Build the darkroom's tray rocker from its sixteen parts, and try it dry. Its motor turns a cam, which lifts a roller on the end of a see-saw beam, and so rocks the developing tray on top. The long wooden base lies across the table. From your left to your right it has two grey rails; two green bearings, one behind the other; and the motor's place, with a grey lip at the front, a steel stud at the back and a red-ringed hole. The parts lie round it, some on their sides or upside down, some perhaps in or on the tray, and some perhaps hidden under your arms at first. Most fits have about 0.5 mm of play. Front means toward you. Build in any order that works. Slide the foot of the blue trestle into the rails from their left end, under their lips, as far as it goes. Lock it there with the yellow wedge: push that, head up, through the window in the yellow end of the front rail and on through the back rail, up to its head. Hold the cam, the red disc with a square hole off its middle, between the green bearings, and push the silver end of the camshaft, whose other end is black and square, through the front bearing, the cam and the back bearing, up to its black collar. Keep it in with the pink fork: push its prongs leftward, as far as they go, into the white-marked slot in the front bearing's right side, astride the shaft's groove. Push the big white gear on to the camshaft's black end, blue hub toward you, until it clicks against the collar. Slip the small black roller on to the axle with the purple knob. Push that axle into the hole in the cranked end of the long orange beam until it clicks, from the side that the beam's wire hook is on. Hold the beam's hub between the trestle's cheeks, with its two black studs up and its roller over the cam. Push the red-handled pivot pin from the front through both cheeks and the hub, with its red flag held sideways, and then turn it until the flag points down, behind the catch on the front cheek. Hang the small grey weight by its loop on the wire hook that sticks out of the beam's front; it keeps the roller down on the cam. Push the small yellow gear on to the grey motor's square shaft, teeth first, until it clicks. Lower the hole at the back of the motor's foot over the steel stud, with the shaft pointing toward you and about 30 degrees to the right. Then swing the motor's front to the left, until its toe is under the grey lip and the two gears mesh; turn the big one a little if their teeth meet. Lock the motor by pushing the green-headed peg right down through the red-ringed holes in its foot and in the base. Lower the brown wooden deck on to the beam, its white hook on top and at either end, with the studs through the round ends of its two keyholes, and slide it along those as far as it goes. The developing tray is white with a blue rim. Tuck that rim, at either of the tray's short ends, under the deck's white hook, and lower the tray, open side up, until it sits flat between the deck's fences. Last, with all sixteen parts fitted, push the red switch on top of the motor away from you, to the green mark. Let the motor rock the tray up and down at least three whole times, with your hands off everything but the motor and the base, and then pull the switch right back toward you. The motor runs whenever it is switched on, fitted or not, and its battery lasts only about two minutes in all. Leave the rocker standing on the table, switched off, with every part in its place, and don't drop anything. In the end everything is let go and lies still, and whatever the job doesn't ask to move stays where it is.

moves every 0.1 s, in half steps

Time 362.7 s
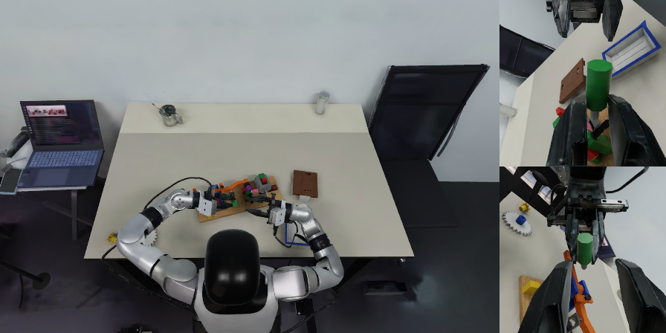C556 R501710358402499518513429569032e564722310 L493716362595530509485569429014e423696323

L500494500
hold
hold
hold
R487502501498500504500
R474506504497502507500
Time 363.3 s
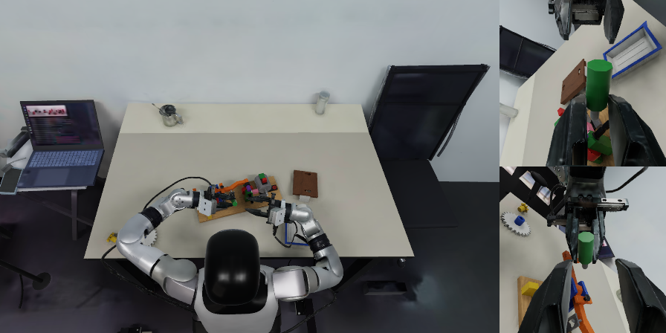C556 R500710358402497518515429569032e564722311 L493715362595530509485570430014e423696322

R463510503495502506500
R463510503
R471506502497502501500
R475506502
R479504502
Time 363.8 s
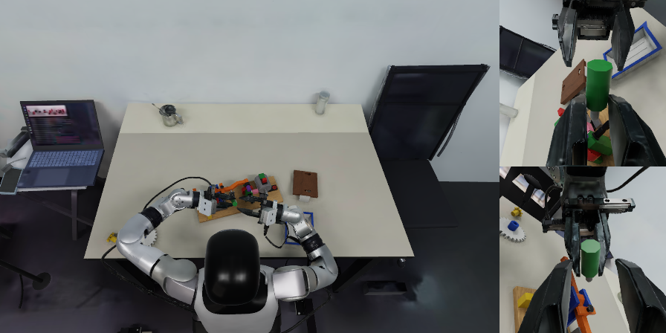C556 R494711359402495520518431570032e561725312 L493715362595530509485570430014e423696322

R479502502
R482502501
R482500501
R480500500
R482500501
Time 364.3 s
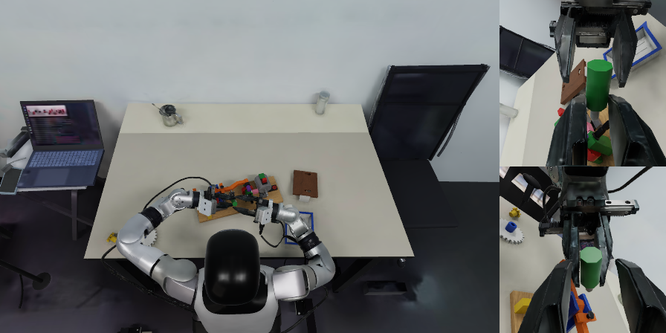C556 R490711360402495520518431570032e560725314 L493715362595529509485570430014e423696322

R487502499
R495502498
R496502498500498500468
R496500498500498500468
R496500498500498500482
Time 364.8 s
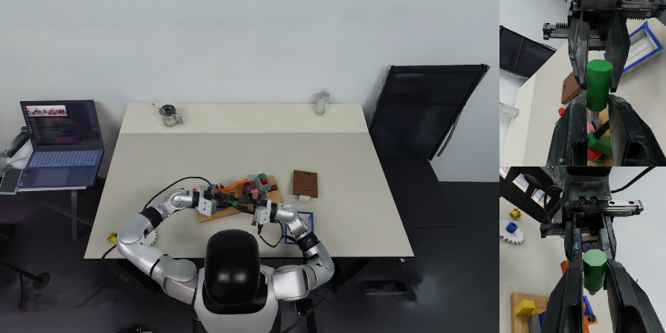C556 R489711360402495520518431571015e559726314 L493715362595529510486570430014e423696322

R498500499500500500486
R498500499500500500486
R498500499500500500486
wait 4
L500502500500500500518
L500502500500500500518
L500500500500500500514
hold
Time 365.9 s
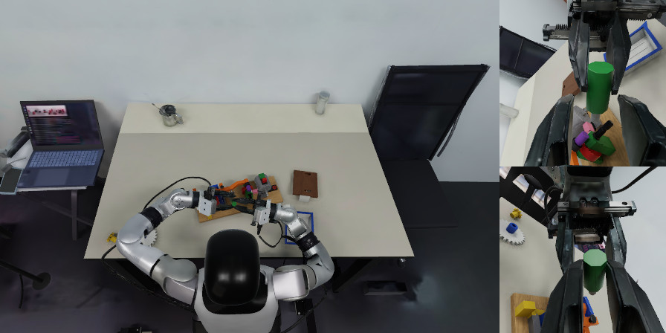C556 R489711360402495520518431571014e559726314 L493715362595529509485570430031e423696322

hold
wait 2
L481496498
L462490496
L437482494
L426476495
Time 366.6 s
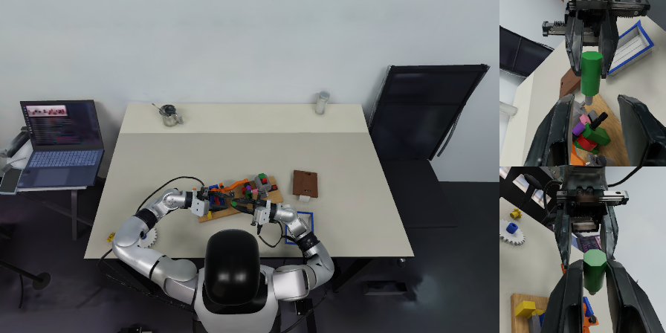C556 R489711360402495520518431571015e559726314 L486714361595531509484569430031e421695319

L447480496
R527508512494508504490 L476488505500492489527
R555518525489516506490 L492496512499484482527
R573522533483520508490 L493498516498476479515
R573522537483522508490 L492500514500476480500
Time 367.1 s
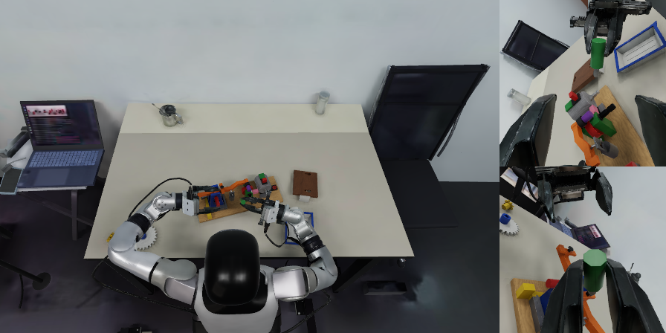C556 R498715364404495529526437573015e561726311 L481712363596521518499570428057e419695316

R572524539482524510490 L490502513500476480500
R567524537483524508490 L491504511500478480500
R566526539481526507490 L487504509500476480500
R567528541479528508490 L487506509498474479500
R556526536481524507490 L486506507499476482500
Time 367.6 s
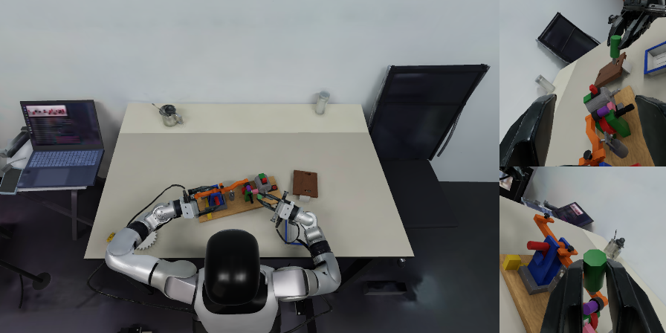C556 R512720372412495546542449575015e563726307 L478712366593506536523567430057e418697313

R557528539481526509490 L486506507498476479500
R559532544478530510490 L483508508497474477500
R548528535481524509490 L486508507497480483500
R546532538479526508490 L484508506497476481500
R548536544476530509490 L481508507495472478500
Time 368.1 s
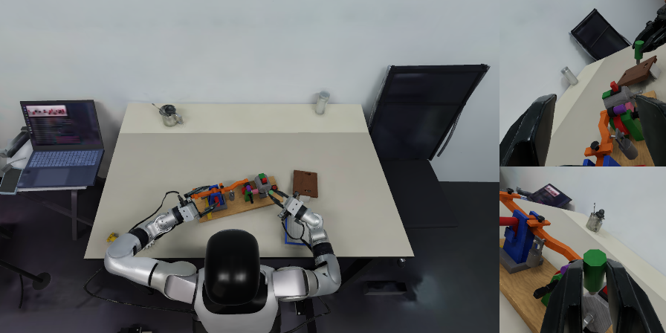C556 R521725379421497561557460572015e563726306 L476713368586493551544561435057e417698311

R551544552473536512490 L478514505493468473500
R547544552473538512490 L475512506493466473500
R538544552471538511490 L476514505493466473500
R533546552471538511490 L476514505490466474500
R523546552471536511490 L474514504490466474500
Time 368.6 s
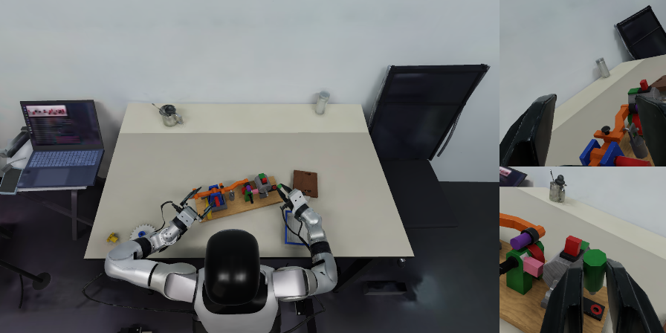C556 R531735391442506582580481558015e561728308 L469715370564479574574543449057e416702309

R515552550469536510490 L472514503490468474500
R507550547470536508490 L471516500488468473500
R501552547470536508490 L471516500488468473500e499526487
R491554544470534508490 L470516498486466474500e500526485
R484556545470534508490 L470514499487466475500
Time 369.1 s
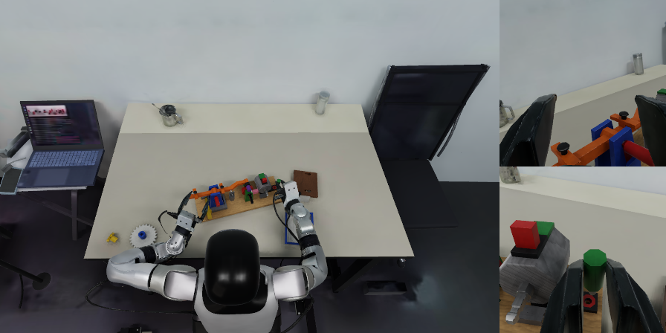C556 R532744402465520592593498536015e555730314 L462718371537476590592522468057e417707306

R486556531478524505490 L467510500487466475500
R487560518484516502490 L465516500484468473500
R498540505492508499490 L462520496481468474500
R495518502 L461522493481468474500
R496502500 L462522492479468473500
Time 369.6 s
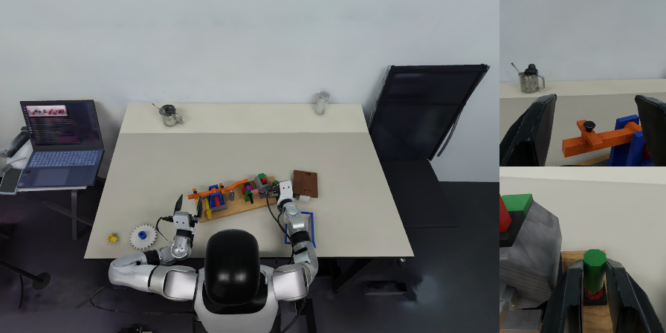C556 R531753406474528592597504526015e549731318 L454721371509482598600500491057e417710306

R493500501 L460522491478468475500
R491500500 L458524490477468474500
R491498500 L459526488476468476500
R493498501 L457528487476470476500
R496496500 L456530487474470475500
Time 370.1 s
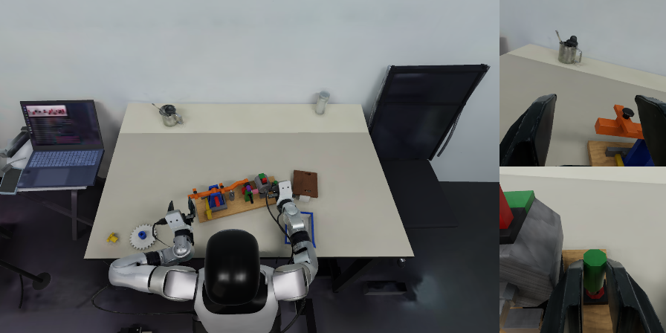C556 R530753406474528592596503526015e549731318 L444725370482499598597482518057e417710305

R496498500 L452530485474470475500
L448528483474470475500
L447528481471472476500
L445530480469472475500e491480481
L444532477469472477500e491474481
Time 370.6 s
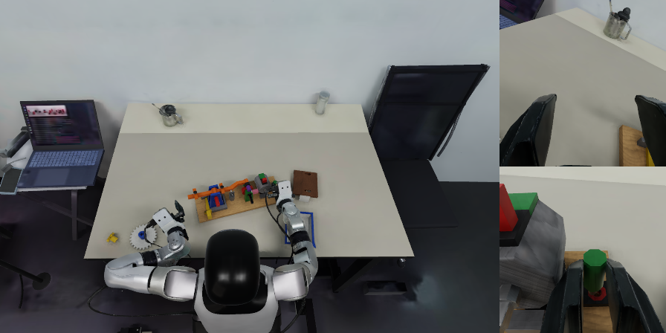C556 R530753406474528592596503527015e549731318 L432732366462525589585472545057e416706303

L444530479470474478500
L441526480470474478500
L438532477469474477500
L435536473467474476500
L432536471466476478500
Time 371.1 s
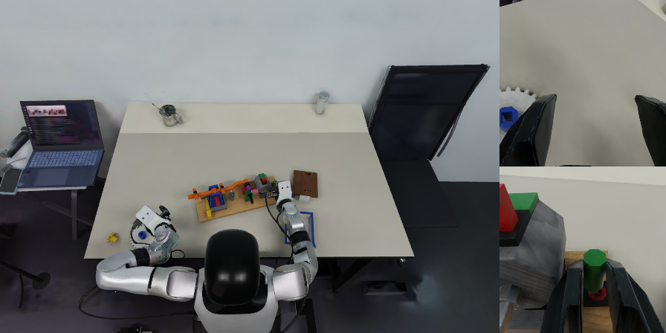C556 R530753406473528592596503527015e549731318 L418739361452551571569472567057e415699299

L427540467463476479500
L426522480470480480500e516642421
L432484496485486493500
L417482489484486502500
L421504475475490502500
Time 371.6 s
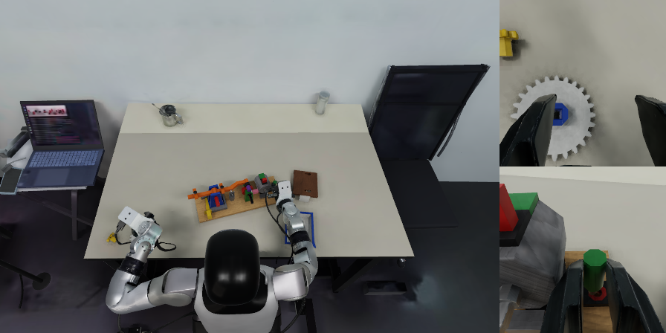C556 R530753406473528592596503527015e549731318 L406745357453571552555477580057e417717290

L434522470474490495500
L431522464472490498500
L429526463470490498500
L429530463471490496500
L451522472477494496500
